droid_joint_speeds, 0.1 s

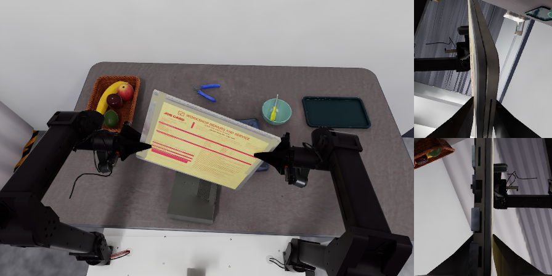R joints -8 80 64 -80 -84 103, 247 -166 279, 14 98 -11, -92 17 35, 17. L joints 1 90 73 -81 84 -100, 268 138 275, 0 -99 -10, 95 3 -31, 17. Camera -32 -40 849, 49 2 -87, 3 -100 -1

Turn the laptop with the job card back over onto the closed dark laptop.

[-0.04, 0.25, 0.21, 0.10, 0.00, -0.66, 1.00, -0.07, 0.21, 0.24, 0.56, 0.00, 0.10, 1.00]
